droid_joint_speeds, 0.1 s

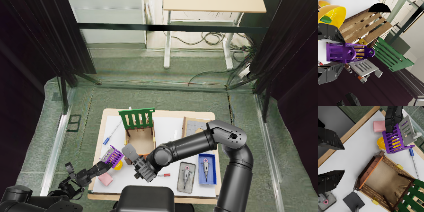R joints -98 -22 105 -127 -155 23 -68, 253 42 247, 12 12 -98, 71 -71 0, 51. L joints -42 75 -121 -98 109 -49 -52, 302 246 146, 59 -80 -10, -52 -47 71, 45. Camera 65 -44 1292, 47 2 -88, 4 -100 0

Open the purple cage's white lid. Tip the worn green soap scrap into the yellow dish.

[0.00, 0.00, 0.00, 0.00, 0.00, 0.00, 0.00, 0.51, 0.09, 0.06, 0.03, 0.08, -0.16, -0.07, 0.02, 0.69]
